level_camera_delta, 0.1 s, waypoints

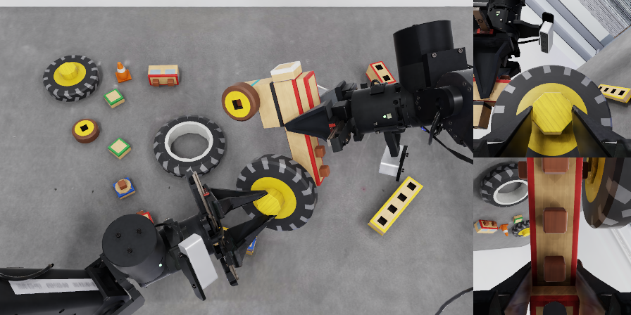R 87 472 343, -83 52 19, -44 -42 -79, 31. L 42 527 237, 90 -5 43, 32 74 -59, 34. Camera 716, 1 86 51, 100 -1 0

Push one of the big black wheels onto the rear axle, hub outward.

R500499500499499500469 L500492500502501497466
